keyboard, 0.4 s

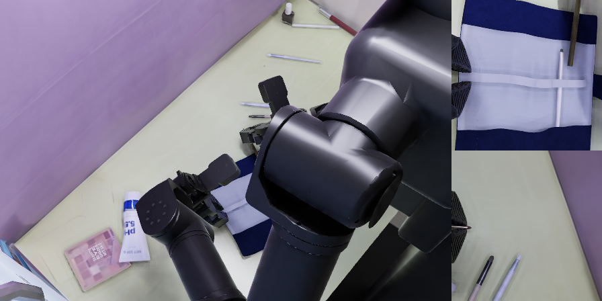R 53 1188 663, -41 78 47, 86 16 49, 4. L -12 1203 462, 37 90 22, 50 0 -86, 11. Camera 1220, 0 89 46, 100 0 0

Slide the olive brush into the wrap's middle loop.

R> a1 f2 s2 x4 L> x11
